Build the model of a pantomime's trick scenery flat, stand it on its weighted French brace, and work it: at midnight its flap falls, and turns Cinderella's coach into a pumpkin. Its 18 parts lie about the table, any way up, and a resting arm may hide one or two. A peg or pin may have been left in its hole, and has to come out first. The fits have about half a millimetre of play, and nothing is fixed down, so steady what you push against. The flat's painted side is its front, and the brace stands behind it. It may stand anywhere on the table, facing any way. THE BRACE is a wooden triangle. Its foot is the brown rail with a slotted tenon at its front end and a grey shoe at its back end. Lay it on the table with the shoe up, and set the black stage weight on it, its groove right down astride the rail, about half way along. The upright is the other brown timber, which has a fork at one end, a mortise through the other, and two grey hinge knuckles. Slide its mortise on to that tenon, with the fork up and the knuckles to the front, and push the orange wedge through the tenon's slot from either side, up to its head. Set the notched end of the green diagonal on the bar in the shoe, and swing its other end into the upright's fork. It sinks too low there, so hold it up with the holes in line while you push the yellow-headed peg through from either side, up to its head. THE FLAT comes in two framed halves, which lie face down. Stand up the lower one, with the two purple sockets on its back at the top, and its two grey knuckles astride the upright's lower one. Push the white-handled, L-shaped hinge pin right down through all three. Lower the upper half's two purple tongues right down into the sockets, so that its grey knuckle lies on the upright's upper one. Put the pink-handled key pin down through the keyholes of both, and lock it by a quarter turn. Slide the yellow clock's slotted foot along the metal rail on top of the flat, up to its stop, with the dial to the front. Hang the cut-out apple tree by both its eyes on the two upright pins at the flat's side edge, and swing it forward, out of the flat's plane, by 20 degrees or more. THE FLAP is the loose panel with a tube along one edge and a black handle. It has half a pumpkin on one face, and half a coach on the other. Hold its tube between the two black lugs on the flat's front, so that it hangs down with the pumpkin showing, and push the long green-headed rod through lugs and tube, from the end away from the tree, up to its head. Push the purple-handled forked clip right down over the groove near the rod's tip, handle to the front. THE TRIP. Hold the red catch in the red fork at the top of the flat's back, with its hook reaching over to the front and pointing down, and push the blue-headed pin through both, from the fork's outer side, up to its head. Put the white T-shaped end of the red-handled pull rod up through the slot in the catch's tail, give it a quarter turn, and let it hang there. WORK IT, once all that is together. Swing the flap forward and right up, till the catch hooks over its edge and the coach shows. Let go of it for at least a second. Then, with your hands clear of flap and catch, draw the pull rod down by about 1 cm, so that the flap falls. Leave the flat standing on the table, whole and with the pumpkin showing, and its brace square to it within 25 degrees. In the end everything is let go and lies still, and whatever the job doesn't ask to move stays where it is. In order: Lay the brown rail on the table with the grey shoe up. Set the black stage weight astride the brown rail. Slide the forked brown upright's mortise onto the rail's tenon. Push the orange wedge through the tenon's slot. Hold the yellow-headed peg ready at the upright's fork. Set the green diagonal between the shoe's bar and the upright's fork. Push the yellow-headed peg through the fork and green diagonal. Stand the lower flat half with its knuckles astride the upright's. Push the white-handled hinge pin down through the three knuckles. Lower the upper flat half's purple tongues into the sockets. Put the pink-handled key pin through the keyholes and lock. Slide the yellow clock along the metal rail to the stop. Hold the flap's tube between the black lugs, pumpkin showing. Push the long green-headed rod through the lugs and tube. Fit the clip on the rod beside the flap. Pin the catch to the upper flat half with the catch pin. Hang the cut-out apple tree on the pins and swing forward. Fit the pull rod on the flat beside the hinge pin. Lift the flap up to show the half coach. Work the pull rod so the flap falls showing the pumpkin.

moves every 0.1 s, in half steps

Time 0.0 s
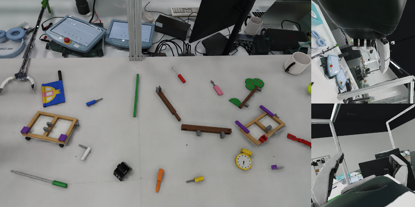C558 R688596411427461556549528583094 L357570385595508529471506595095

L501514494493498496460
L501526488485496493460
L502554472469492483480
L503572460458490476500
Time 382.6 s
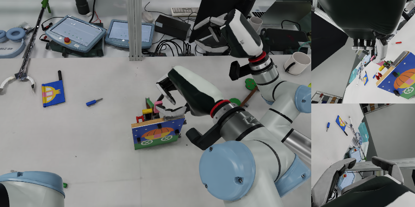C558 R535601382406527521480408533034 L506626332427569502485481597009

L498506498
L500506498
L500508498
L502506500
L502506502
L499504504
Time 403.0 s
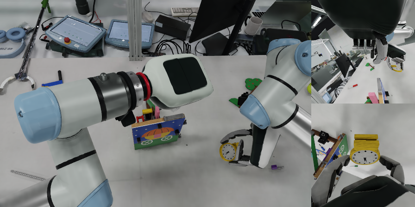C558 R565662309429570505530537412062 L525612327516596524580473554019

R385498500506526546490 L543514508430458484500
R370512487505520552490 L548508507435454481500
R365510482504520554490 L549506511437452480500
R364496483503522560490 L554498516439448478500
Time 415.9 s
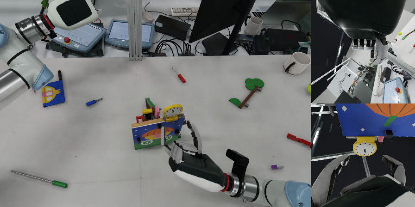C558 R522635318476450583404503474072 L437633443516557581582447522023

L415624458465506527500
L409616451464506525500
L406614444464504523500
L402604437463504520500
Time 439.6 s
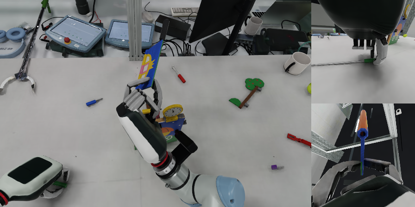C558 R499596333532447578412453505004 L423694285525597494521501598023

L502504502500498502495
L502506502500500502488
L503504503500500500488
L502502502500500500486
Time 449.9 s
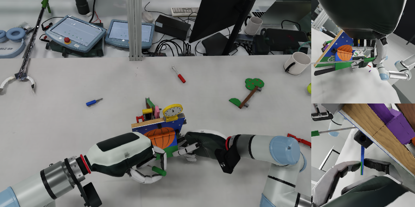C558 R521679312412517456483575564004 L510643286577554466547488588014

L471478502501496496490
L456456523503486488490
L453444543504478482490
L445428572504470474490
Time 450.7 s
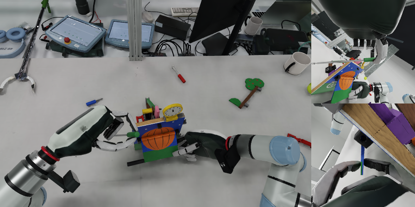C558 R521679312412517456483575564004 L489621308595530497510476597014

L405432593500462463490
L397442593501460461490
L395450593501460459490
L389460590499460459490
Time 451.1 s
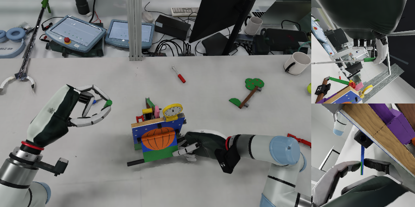C558 R521679312412517456483575564004 L470611325597505522480477595014

L386466587500462457490
L376476578500462457490
L373484572500462455490
L367494560498462456490
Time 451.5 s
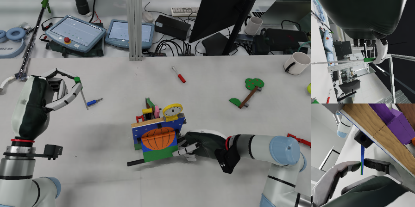C558 R521679312412517456483575564004 L447607339587479545452487587014

L364500555498462454490
L362498549496460454490
L363496545495456452490
L365498533490452446490
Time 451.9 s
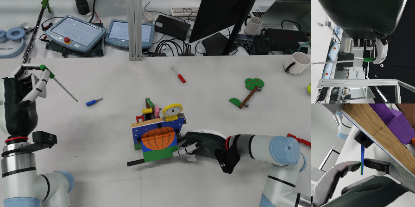C558 R521679312412517456483575564004 L421607348562458566430508571014

L365502525488450444490
L375524508485448439490
L382542498481448438490
L402572478476450435490
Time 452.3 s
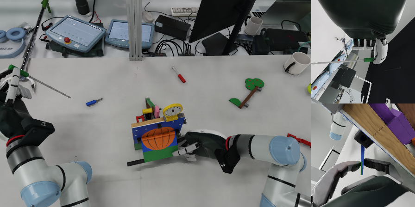C558 R521679312412517456483575564004 L398612349519450585421543543014

L419590469474452435490
L455608455472456434490
L477614448470460436490
L510618437469466438490
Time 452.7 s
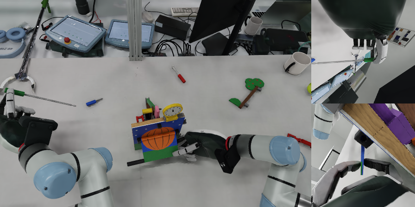C558 R521679312412517456483575564004 L389632341476469592439578511014

L528616432468470441490
L555608428467474445490
L570600428467476445490
L589588424466480449490
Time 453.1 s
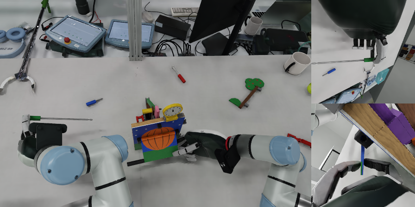C558 R521679312412517456483575564004 L399652328455500589470594484014

L600580422468482450490
L608564424467488454490
L611552427469488456490
L601536435474492463490
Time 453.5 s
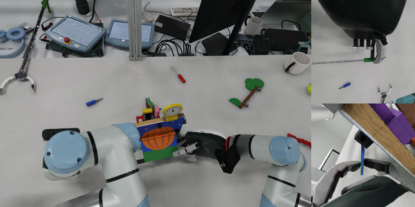C558 R521679312412517456483575564004 L415663316452528583496594466014

L593526441477494468490
L572514455483498478490
L562508463486498480490
L543504473491498488490
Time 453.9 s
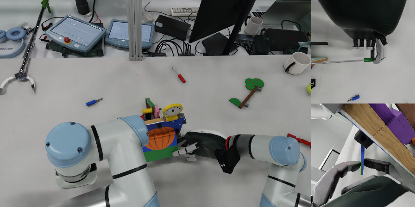C558 R521679312412517456483575564004 L430667306456547576514588454014

L536504477492498490490
L519500490495500495490
L509500496
hold
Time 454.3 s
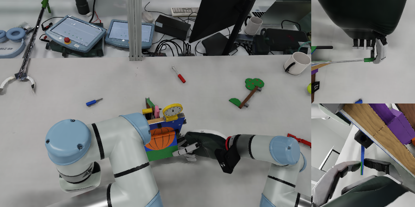C558 R521679312412517456483575564004 L434667304457551575517586451014

hold
hold
R502498500500498502500 L506496499500500502490
L512492501499500504490
L516492502
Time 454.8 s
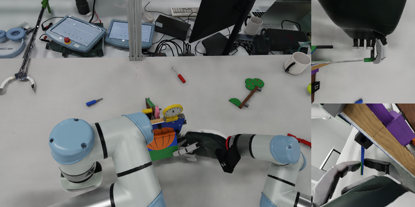C558 R521678312412516456482575564004 L434667304456550575516586451014

L516494502
L510498500
L506498499
hold
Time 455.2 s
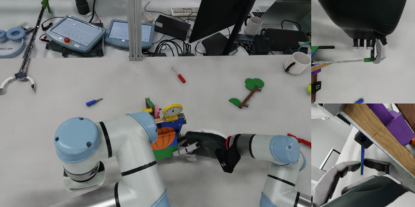C558 R521679312412517456482575564004 L436666304456550575515586451014

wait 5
R500500498
R500500498500500502500 L500500500501500496490
hold
hold
hold
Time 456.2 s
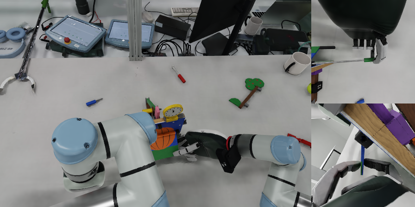C558 R522679312412516456481575564004 L437666304457551575516586451014

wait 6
L500502498
hold
hold
L502502498
L504504499
L506506501
L507506504
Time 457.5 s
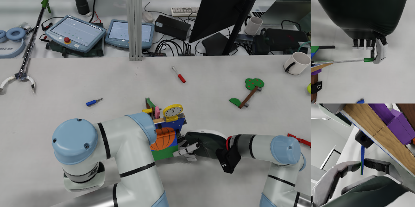C558 R521678312412516455481575564004 L437667304457551575517586451014

L507504504
L508502502
L506500501
L508498502
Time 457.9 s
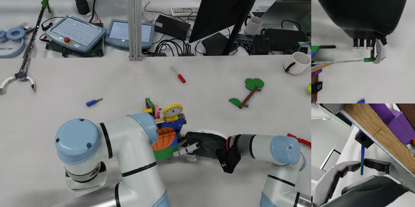C558 R521678312412516455481575564004 L437667304457551575517586451014

L508496502
L510496502
L510496502
L506498501
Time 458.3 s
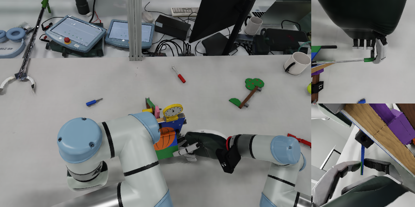C558 R521678312412516455481575564004 L439667305457551575517586451014

hold
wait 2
L510500502
L518498504
L521498505
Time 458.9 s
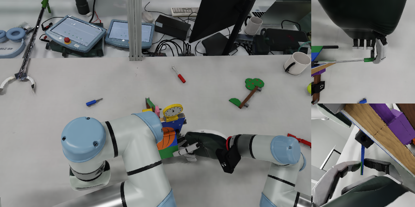C558 R521678312412516455481575564004 L440667305457551575517586451014

L520498504
L512500503
L506500501
hold
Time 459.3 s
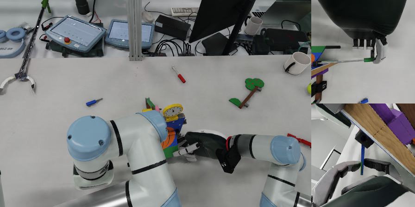C558 R521678312412516455481575564004 L442667306457551575517586451014

hold
L508500502
L516500504
L523500505
L525500506
L525500508
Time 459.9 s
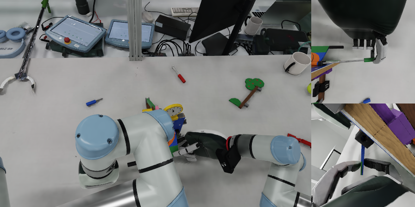C558 R521678312412516455481575564004 L446667306457551575517586451014

L525500508
L525500508
L527500506
L527500506
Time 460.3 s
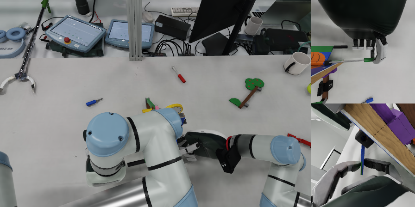C558 R521678312412516455481575564004 L451667308457551575517586451014

L525500506
L525500508
L527500508
L527500506
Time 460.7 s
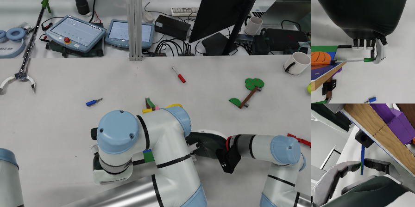C558 R521679312412516455481575564004 L456667309457551575517586451014

L525500506
L525500506
L527500508
L527500506
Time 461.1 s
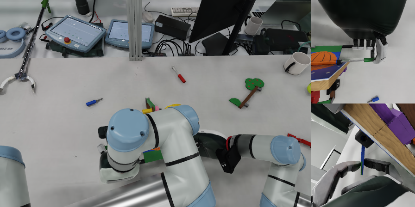C558 R521679312412516455481575564004 L460667310457551575517586451014

L527500506
L525500506
L525500508
L523500507
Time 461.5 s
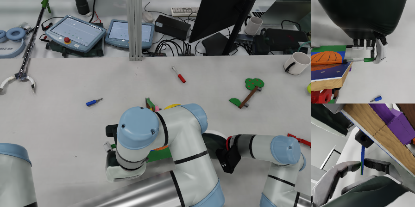C558 R521679312412516455481575564004 L465667312457551575517586451014

L525498506
L525500506
L525500506
L520500504
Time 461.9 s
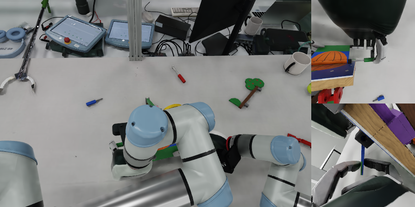C558 R521679312412516455481575564004 L469667313457551575517586451014

L518500504
L510500502
L506500501
hold
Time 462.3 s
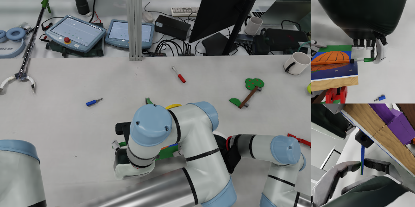C558 R521679312412516455481575564004 L470667313457551575517586451014

hold
R498500500 L500500500500502500490
R498500498 L500498502
R498500498500502500500 L500498502500504500490
R499500496 L496500501
L496500501
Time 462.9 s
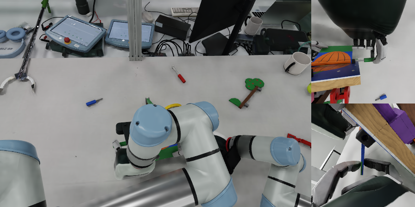C558 R521678311411516456481574564004 L471666313459551576516586451014

L496502501
L496500501
L496500501
hold
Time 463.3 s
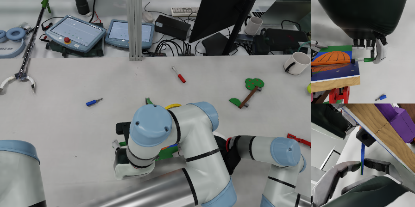C558 R521679311411516456481575564004 L471667313458551576516586451014

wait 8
R500500500500502502500 L500500500500502502490
R500502500
R498502498 L500500502500504502490
R498502498500502500500
hold
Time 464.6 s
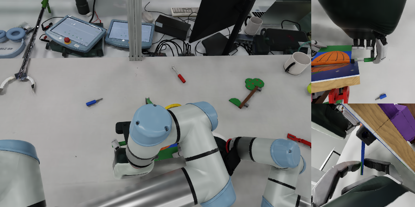C558 R521679311411515457482574564004 L470666314459550576514586451014

hold
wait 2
L504500501
L508500502
L510500502
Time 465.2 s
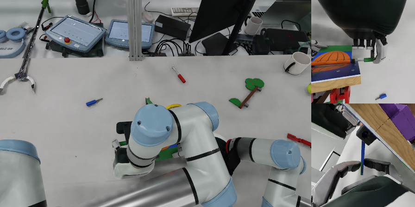C558 R521679311411515458482575564004 L471666314459550576514586451014

L512500501
L512500503
L512500503
L512500503
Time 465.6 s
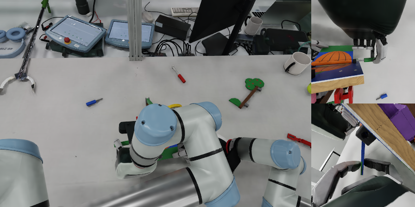C558 R521679311411515458482575564004 L472666314459550576514586451014

L512500503
L512500503
L510502502
L510502500
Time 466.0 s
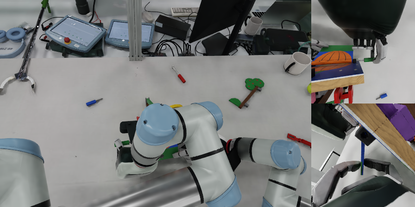C558 R521679311411515458482575564004 L472666314458550576513586451014

L510500500
L510500500
L510500500
L510500500
L510500500
L510500500
L510500500
L508500500
L508502500
L508502500
L508502500
L508502500
L506502499
L502502498
L500502498
L498502498
hold
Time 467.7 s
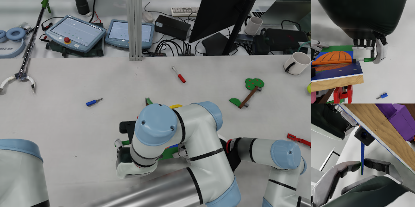C558 R521679311411515458482575564004 L473666314459550576514586451014

hold
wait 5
R500498502
R500498502500498500500 L500502498500498498490
R501496504 L501502496
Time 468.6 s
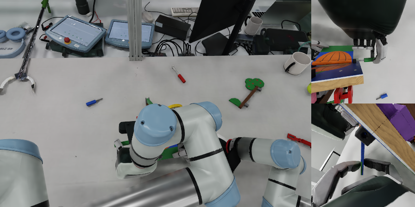C558 R521679311411515457482575564004 L472666314459550576514586451014

R501496504500496498500 L501504496500496498490
R501496504
R501498504
hold
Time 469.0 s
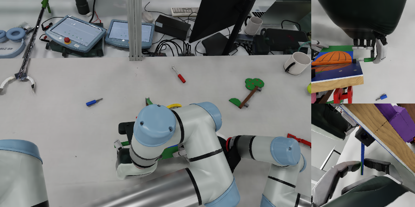C558 R521679311412516456481575564004 L472667314458550576515586451014

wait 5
R498502500 L502498502
hold
R498502498500502502500 L502498502500502502490
R499502496
R499502496
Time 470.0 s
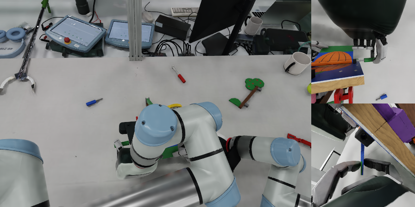C558 R521679311411515457482575564004 L472667314458550576514586451014

hold
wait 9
L502498500
L504498501
L506500501
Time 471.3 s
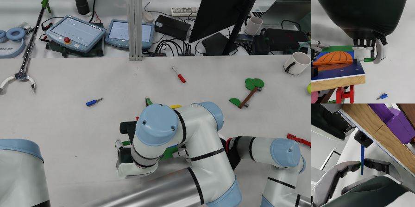C558 R521679311411515457481575564004 L473666314458550576514586451014

L506502501
L504502501
hold
hold
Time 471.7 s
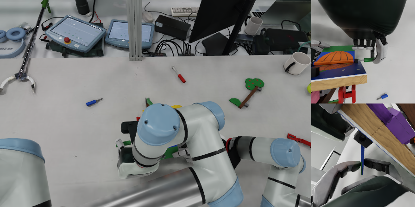C558 R521679311411515457481575564004 L474666314458550576514586451014

hold
L504500501
L510500502
L514500503
L516502504
L516502504
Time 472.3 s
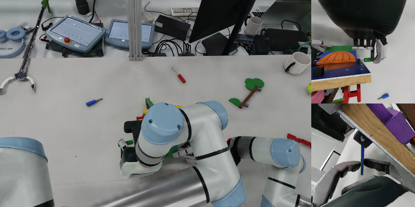C558 R521679311411515457481575564004 L476666315458550576514586451014

L516500504
L514500503
L514500503
L514502503
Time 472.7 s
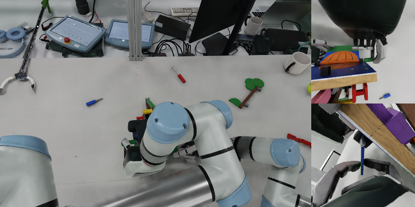C558 R521679311411515457481575564005 L479666315458550576514586451014

L512500503
L506500501
hold
hold
